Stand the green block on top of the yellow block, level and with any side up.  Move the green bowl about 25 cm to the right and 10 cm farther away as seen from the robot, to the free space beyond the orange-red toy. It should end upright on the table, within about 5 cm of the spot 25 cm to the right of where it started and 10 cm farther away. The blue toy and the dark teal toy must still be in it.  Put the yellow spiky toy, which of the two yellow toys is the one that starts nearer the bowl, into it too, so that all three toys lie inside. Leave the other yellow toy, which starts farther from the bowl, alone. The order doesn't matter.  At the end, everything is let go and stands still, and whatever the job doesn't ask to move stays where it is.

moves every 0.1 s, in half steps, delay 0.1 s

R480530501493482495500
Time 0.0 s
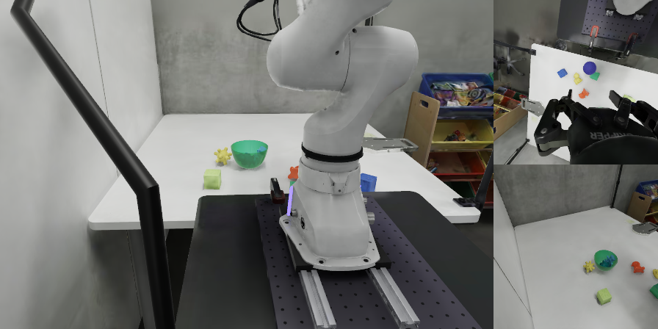C523 R555540497518598497405517472088e545436386

R460560501486464490500
R438594503479444485500
R426614507475434482500
R422624510473428482500
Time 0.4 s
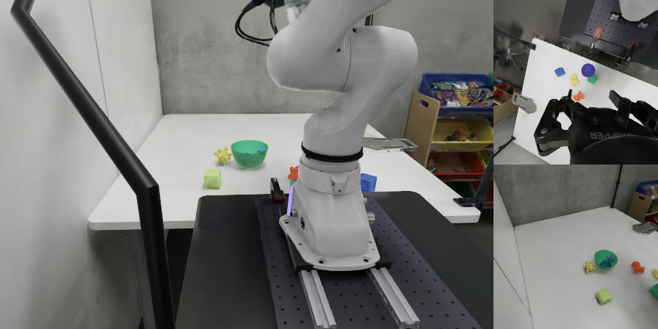C523 R550548496523597494412518455088e544435391

R421628514473426482500
R422628516471424483500
R422628516471424483500
R428630519471424483500
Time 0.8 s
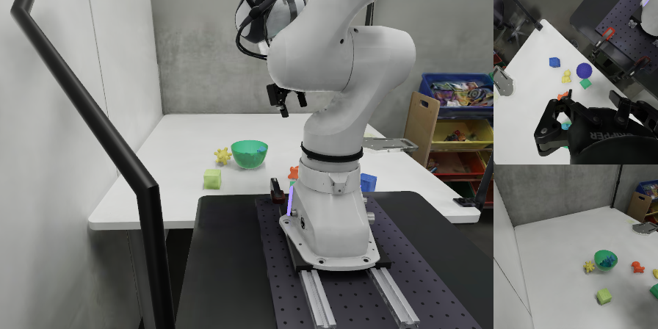C523 R538567495535593491437517424088e541434409

R433632524471426483500
R452640525471426483500
R466648524469426483500
R492652522475442486500
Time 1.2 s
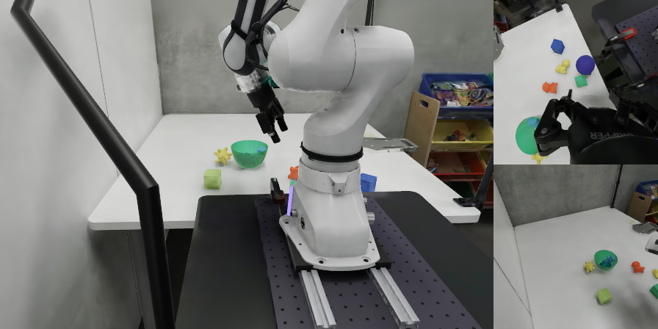C523 R530586495548588494472509404088e536439431

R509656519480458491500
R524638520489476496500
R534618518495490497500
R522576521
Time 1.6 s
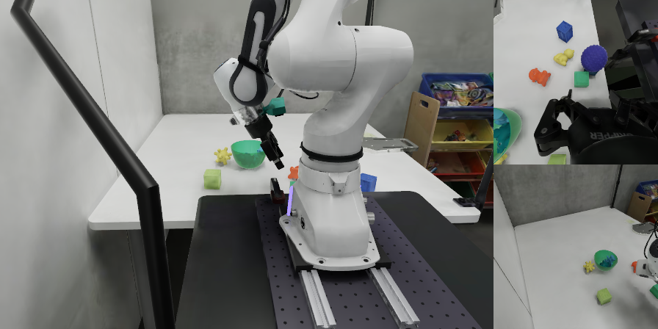C523 R532607495553585496494499400088e532448450

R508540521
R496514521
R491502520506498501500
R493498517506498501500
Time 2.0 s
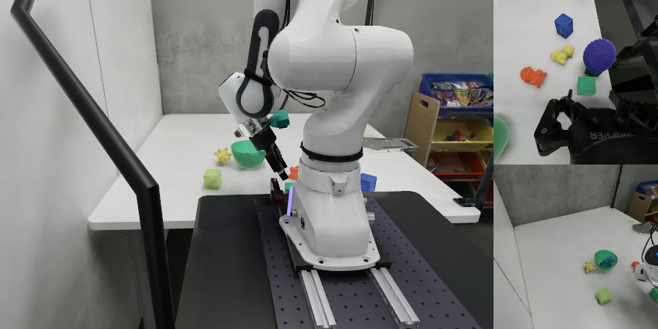C523 R535615496554584495495497400088e531454457

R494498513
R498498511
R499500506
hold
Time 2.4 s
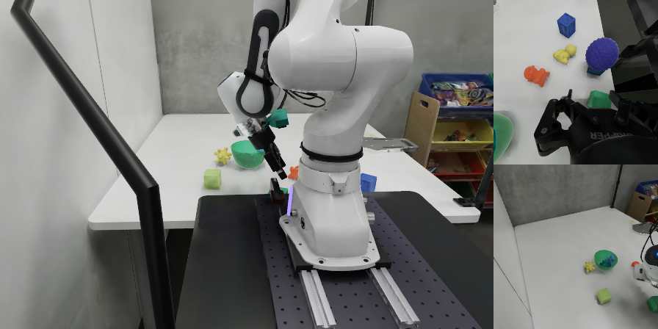C523 R534615497553585497496499400088e531454457

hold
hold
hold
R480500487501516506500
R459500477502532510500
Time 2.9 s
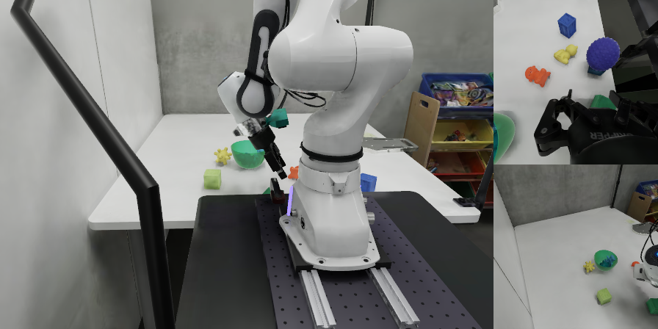C523 R534615498553585498495500400088e531454457

R439498464503550516500
R425496456503558518500
R425504454503558518500
R433510453503556518500
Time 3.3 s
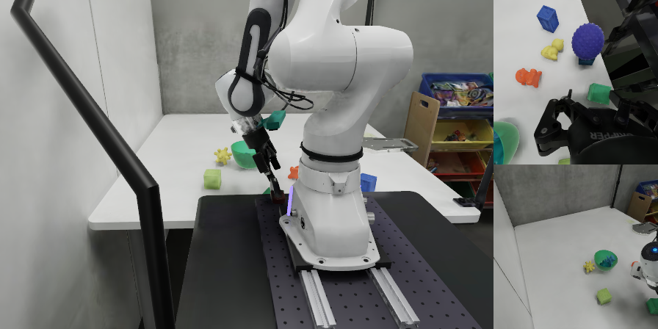C523 R527615494547588490476501403088e530454457

R461526460500538512500
R486544464497524509500
R507556468497514505500
R515564471497510505500
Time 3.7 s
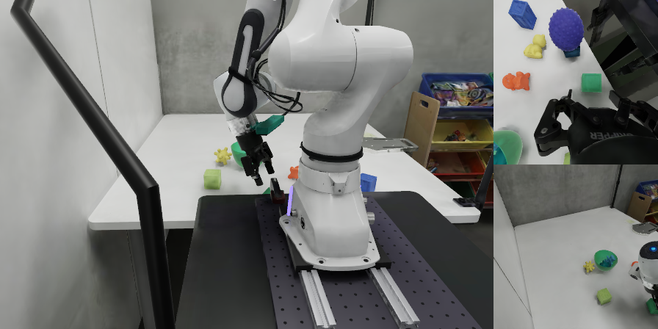C523 R519619490538591483456502410088e529455459

R521560478496506503500
R521556482
R516550487
R513546492
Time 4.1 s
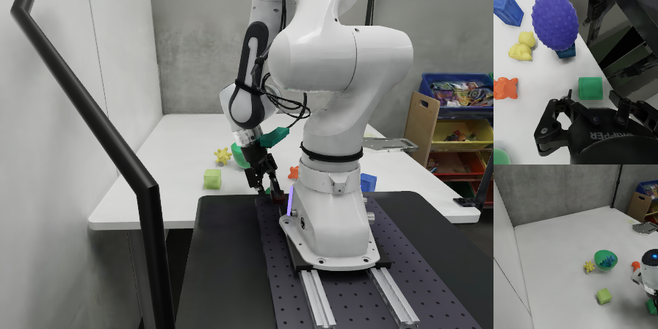C523 R522627486537591481454500411088e529460464

R508534497
R502522500
R498512500500500500460
R498506500500498500460
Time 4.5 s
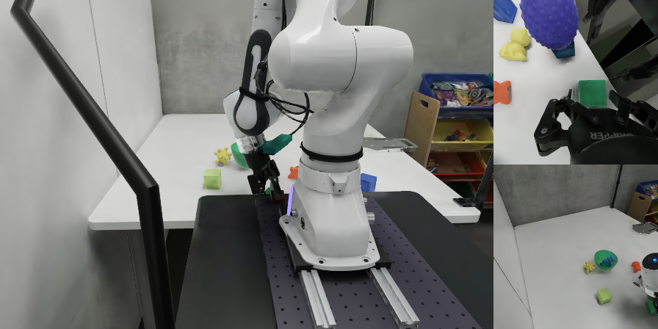C523 R524631485536591480453500412086e529464467

R498504500500498500460
R500504500500500500460
R500502500500500500460
R500502500500500500460
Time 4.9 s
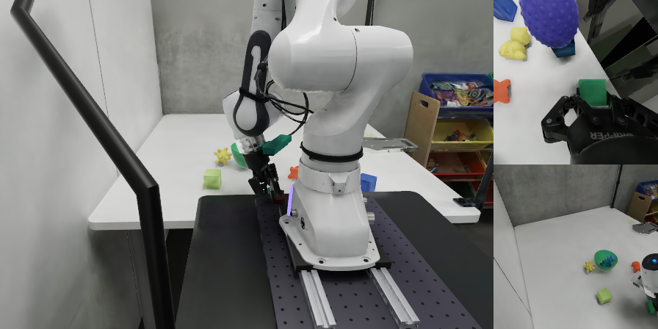C523 R523632485536591481454500411052e529464467

R502502500500500500460
R502502500500500500460
R491470508500498500460
R480438516
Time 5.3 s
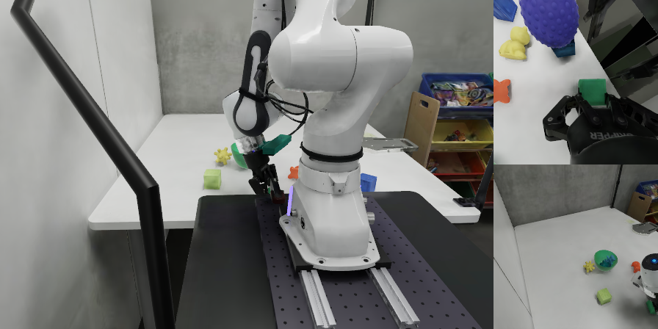C523 R523632485536591481454500411048e528464466

R457404532500488500490
R443374543498480498490
R421372557496472499490
R408380567496470499490
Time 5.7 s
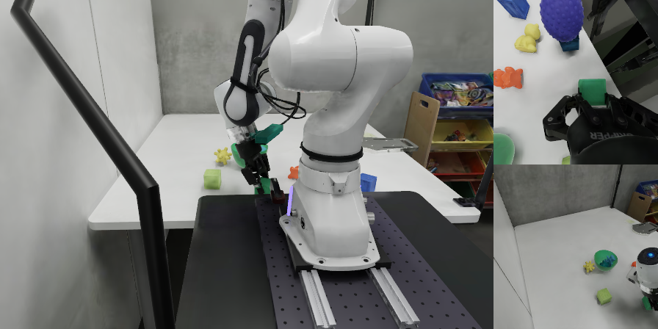C523 R515622491537592485459502409048e528459462

R391408576494468499490
R380432580493466497490
R371452584491466497490
R363466587491466497490
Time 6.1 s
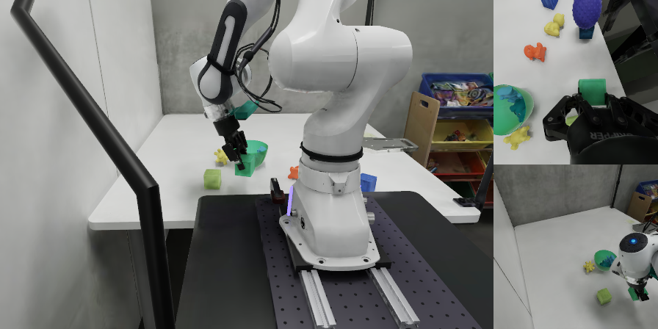C523 R498608505539592493474504404048e525455457

R363490587489466498490
R367508586487468498490
R404542564487478498490
R440568541489486498490
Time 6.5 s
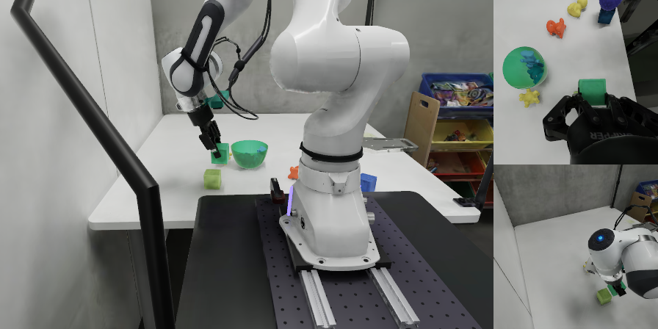C523 R478605518540592500490505401048e518462461

R476560523489492496490
R496538513491494495490
R504512510493496497490
R503494508495496497490
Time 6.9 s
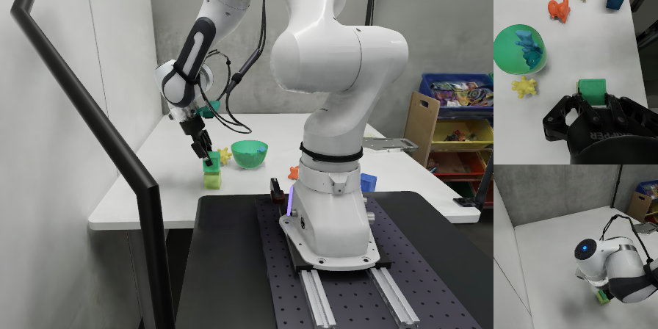C523 R472614521540592499493502400048e513471466

R505486505495496497490
R507486503495496497490
R504490499495496497490
R503494495
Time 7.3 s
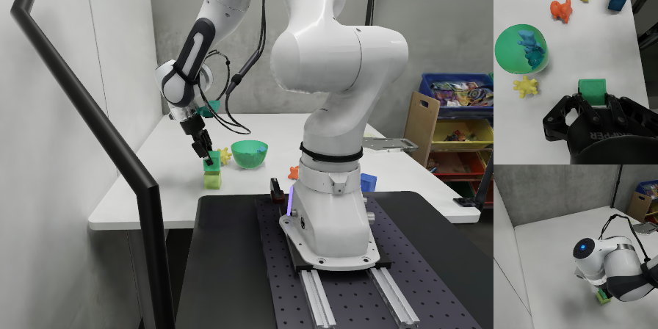C523 R472614522540591499494502400048e513472467

R501496494
R499498494
R497498494
R497498494
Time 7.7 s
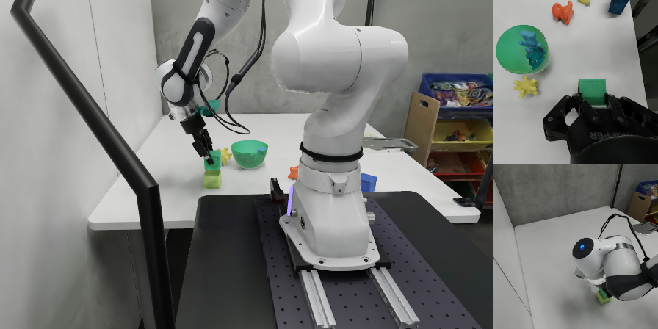C523 R473613522542591499496501400048e513472467

R497498496
hold
hold
hold
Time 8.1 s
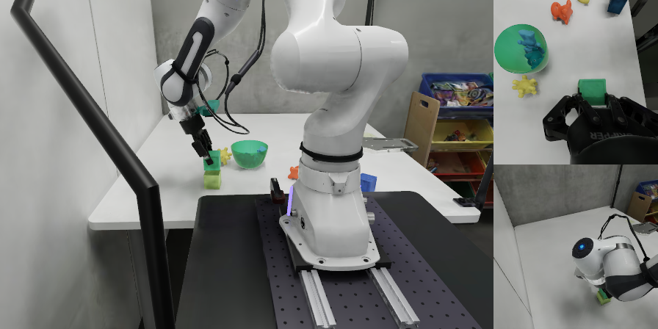C523 R472613522541591498495500400048e513472467

hold
R500504502
R499508504
R497512507
R497518507
R497524507
R497526507
R497530507
R497532509
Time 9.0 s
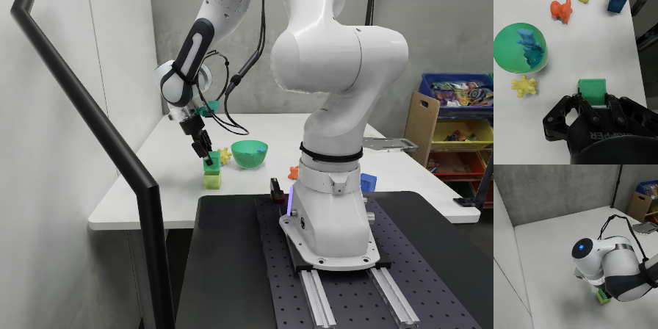C523 R472614522541591498495500400048e513472467

R497532509
R498532511
R498534511
R498532513
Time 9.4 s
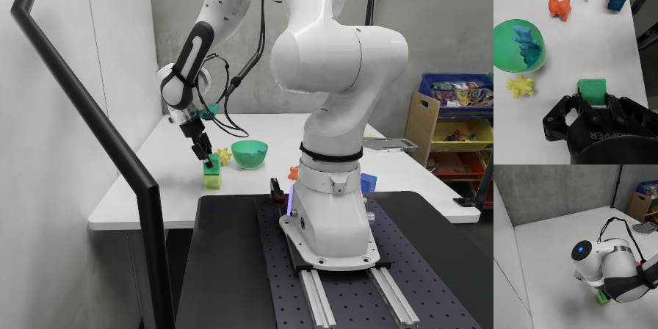C523 R472616521541591497495499400048e512474468

R498534513
R496536513
R496534513
R496538513
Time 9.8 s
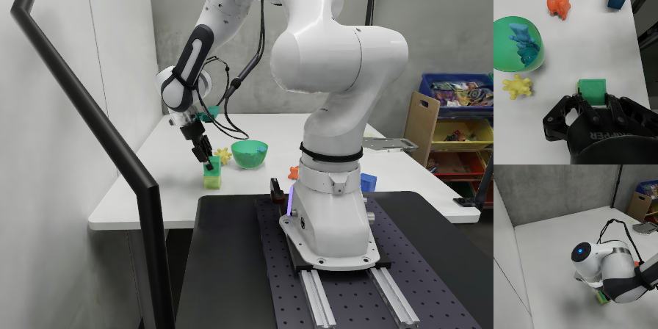C523 R472618521542591496494498400048e512476469

R496542513
R496544513
R500500500500500500490
hold
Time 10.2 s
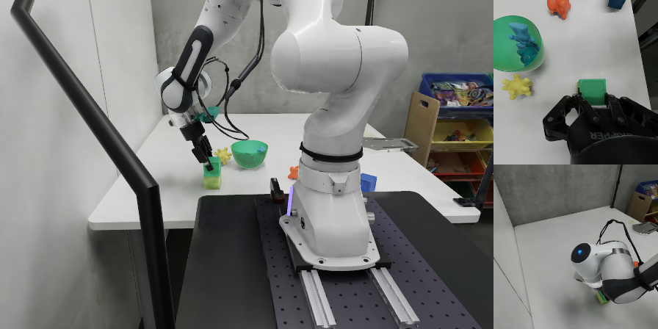C523 R472619521542591496494498400048e511476469

hold
hold
R500504500500500500529
R500502500500500500529
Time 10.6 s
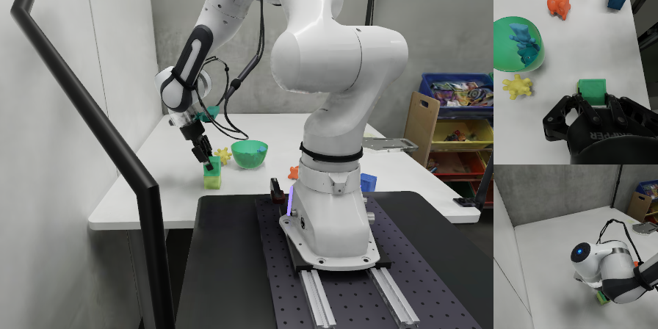C523 R472618521542591496494498400048e511476469

R500502500500500500529
R500502500500500500522
R500502500500500500513
hold
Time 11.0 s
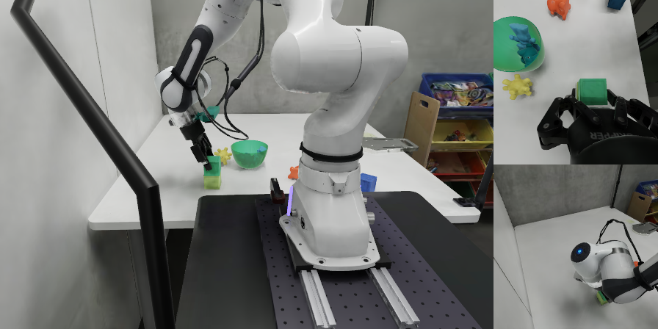C523 R472618521542591496494498400076e511476469

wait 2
R500470500
R500436500
R508398511501504506500
R517370517502508514500
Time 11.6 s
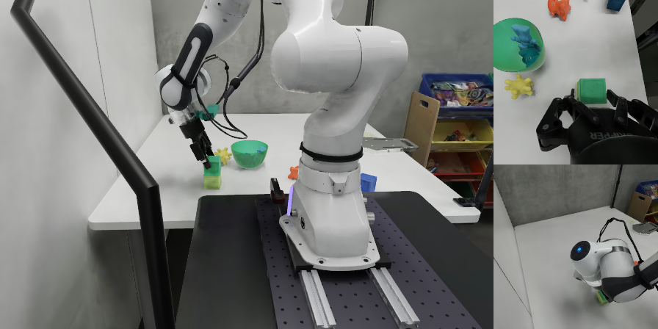C523 R472615522542591496494498400078e512474468

R553388550503514526493
R588420574500520536493
R611460598502526544485
R617490611503528550491
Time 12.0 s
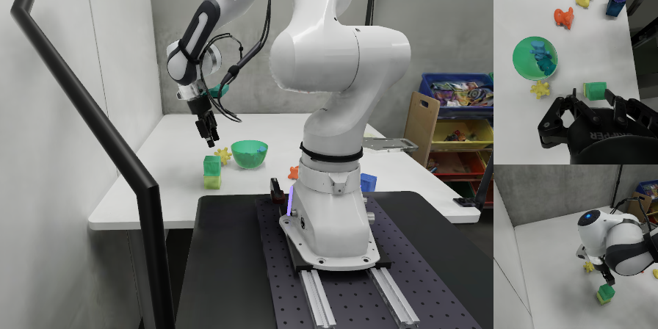C523 R477600532530595493486497401069e521465465

R611506614503528552484
R601508614503526552491
R589510616505526552484
R583510626505528552491
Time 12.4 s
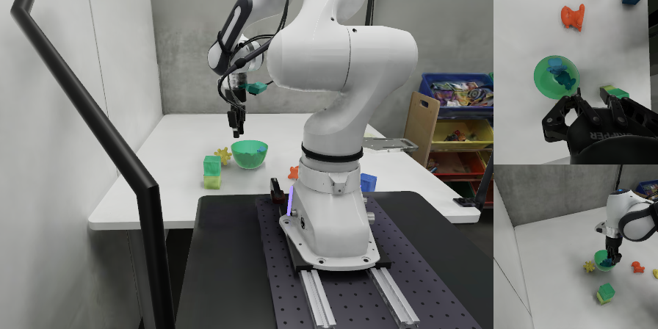C523 R497599549504600491473493404051e538465469

R578512634505528552486
R580512642505528552493
R579520647505526550494
R579526647504526548500
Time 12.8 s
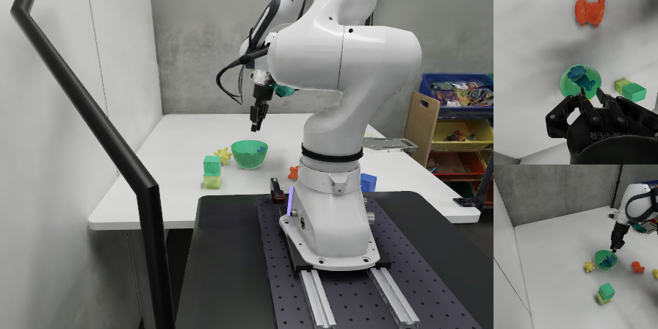C523 R512599567479598494461486409035e553472474

R544546612502518534500
R512562581502510522500
R486552549500504512500
R477534530501500506500
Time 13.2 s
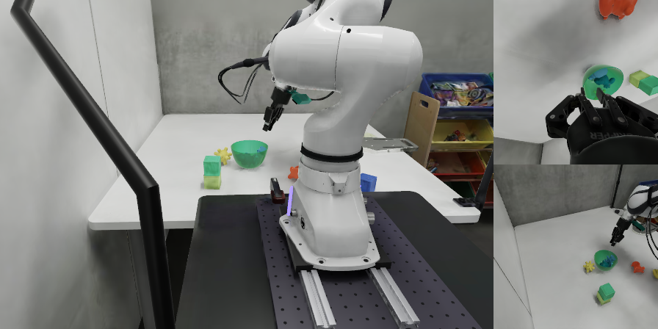C523 R522605581463593498456481412035e562486479

R483512521
R493500516
R500496512
R504498510
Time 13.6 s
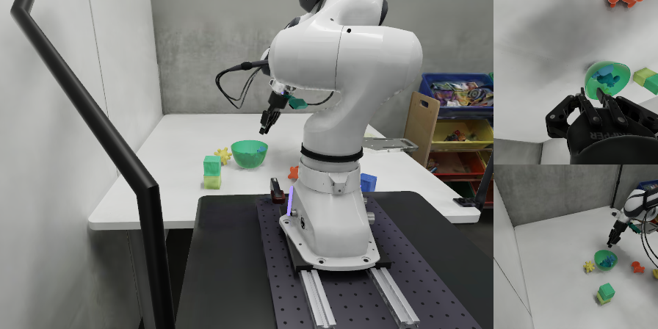C523 R519608583462592499456481412035e562491481

R505502505
R503506504
R500506502
R500504500
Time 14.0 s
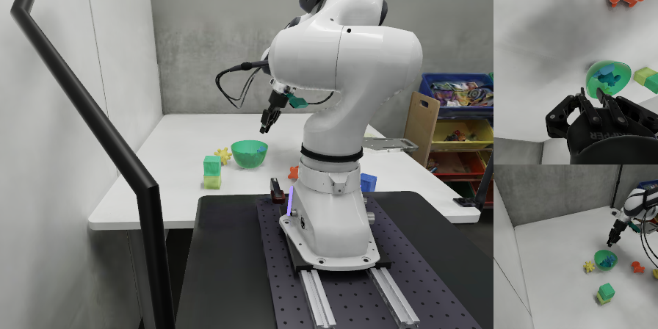C523 R519607584461592499456480412035e562491481

hold
hold
hold
hold
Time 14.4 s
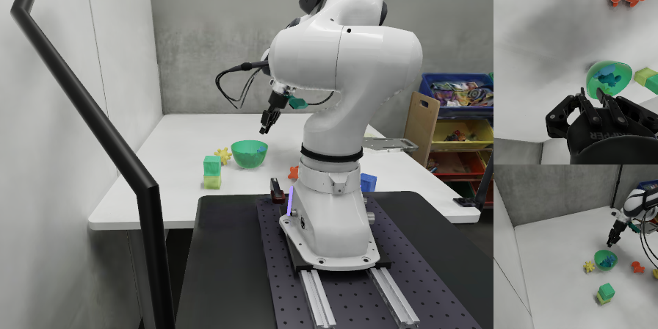C523 R519608585462592499457481412035e562492481

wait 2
R492518499
R484536501
R474556503
R469568508
R470572511
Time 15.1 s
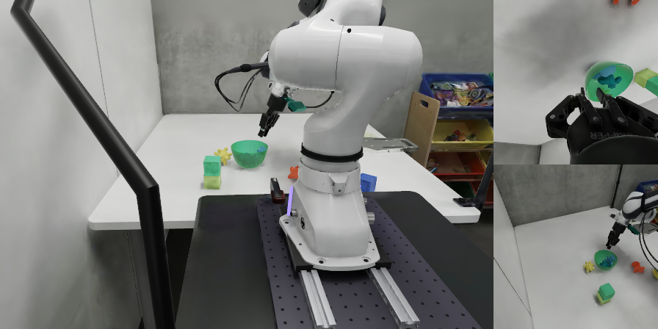C523 R517612583461592497458479412035e561494482

R472570515
R479562518504504497500
R483556517504506497500
R491538518504506497500
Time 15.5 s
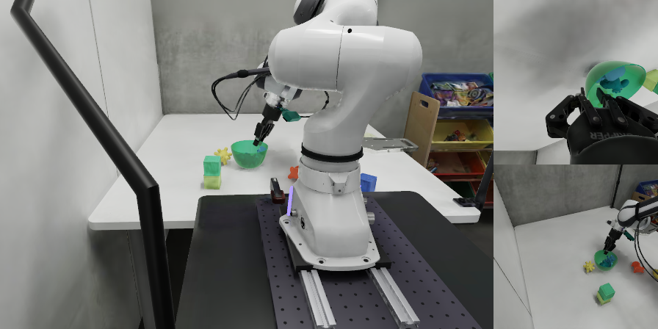C523 R512621583460592496458478412035e559501484

R499524518504506497500
R503512518504504497464
R505508515504504497464
R504506511503504495467
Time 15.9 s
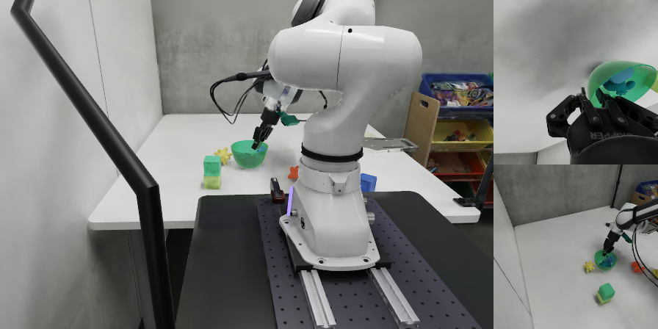C523 R511624584460591497458478412027e558505485

R502506510503504495477
R501506508503504495487
R499504504502502498495
R500504502502502498495
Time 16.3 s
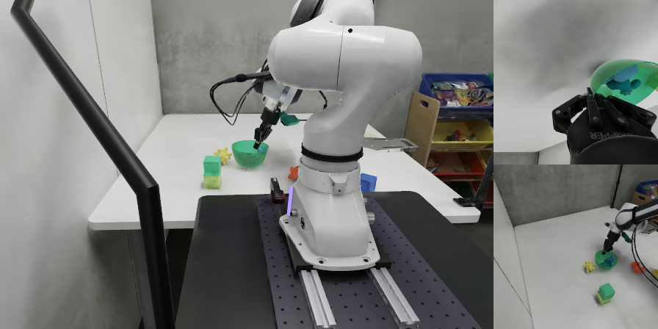C523 R511624585461592498457480412005e557505485

R502504502502502500495
R502504500
R502504498
R501504496
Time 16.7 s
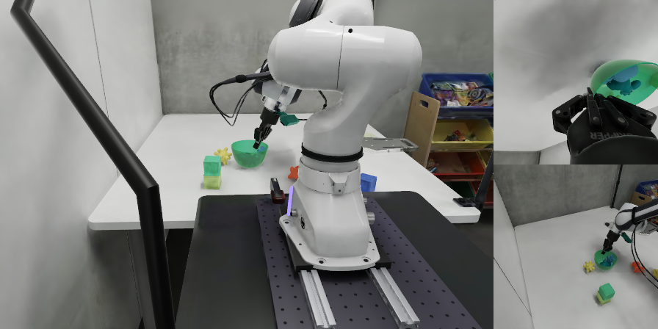C523 R511625586461592499456481412005e556505485

R501504496
R501504494
R501504494
R503482493
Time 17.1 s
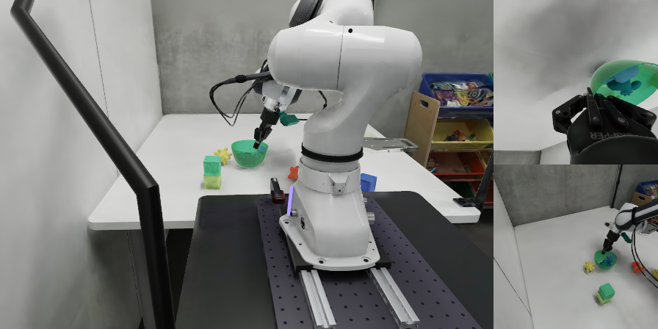C523 R511625586462592499456481412005e556505485

R505462495
R536442500498518500495
R568424504498534500495
R605430508496546503495
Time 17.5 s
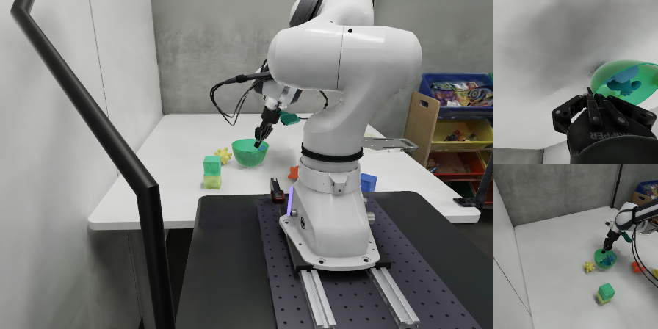C523 R513623588462593502452482414005e557504485

R629442504494552503495
R638458502495556505495
R636470502495558505495
R631474505497558505495
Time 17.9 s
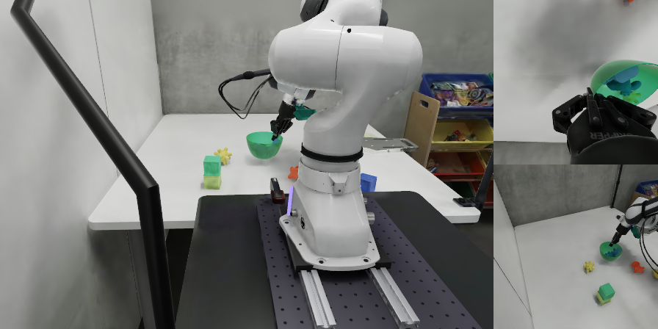C523 R534618592465593513430483431005e564498482

R625474508497558505495
R622474511497556505495
R622472513497556505495
R622472515497558507495
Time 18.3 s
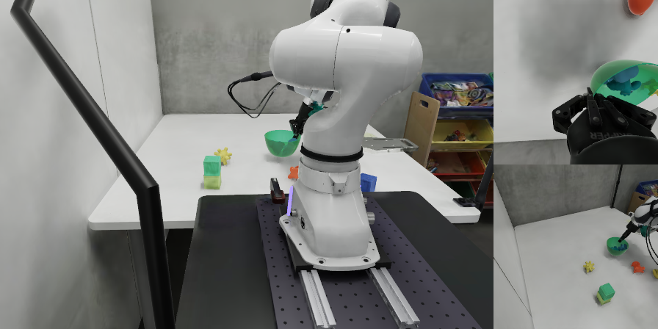C523 R556618595470593523412483455005e569497480

R625472519497558507495
R611488519497554507495
R595504522499550506495
R558522520499534508495
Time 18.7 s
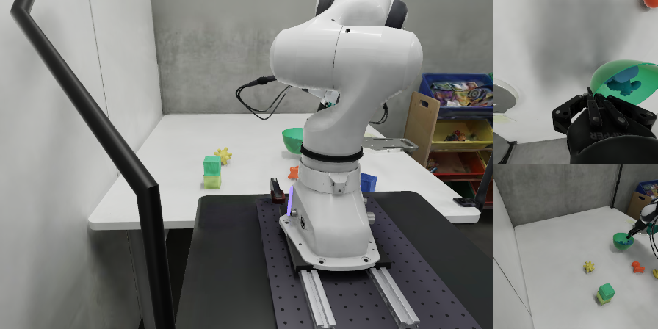C523 R576618597479593530403484482005e573497479

R530540519499522508495
R507544519501512508495
R499542518501506506495
R495524519501504506495
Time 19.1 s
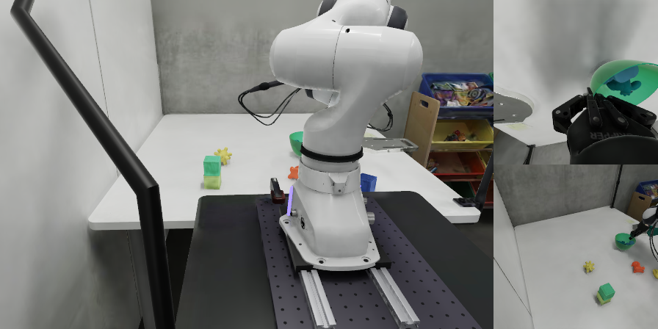C523 R583624597482593532402483493005e574501480

R491508518501502506495
R488506512499502506537
R487506508499502506537
R489506508499502506535
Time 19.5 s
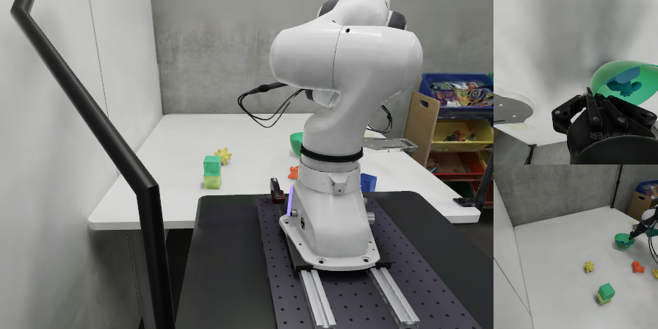C523 R584625598482593533402483494011e573504480

R491502508499500506526
R492496512499500506517
R492494512501500506508
R492494510
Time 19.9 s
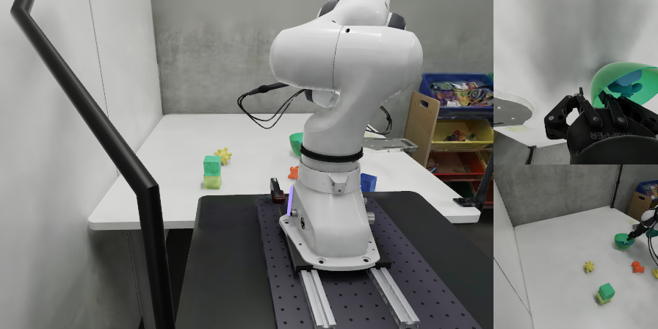C523 R584626598482593533402483494042e573505481

R489496508
R490496504
R494498501
hold
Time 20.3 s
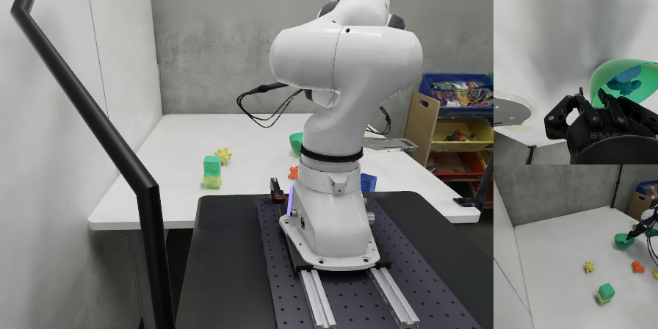C523 R583626599480592533402481495042e573505481

hold
hold
hold
R506474489
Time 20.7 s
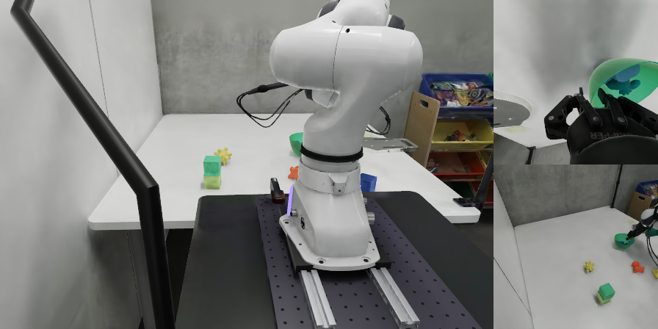C523 R582626600480592533402480495042e573506481

R513448480
R518408462
R519376444496500499500
R471376428491502495500
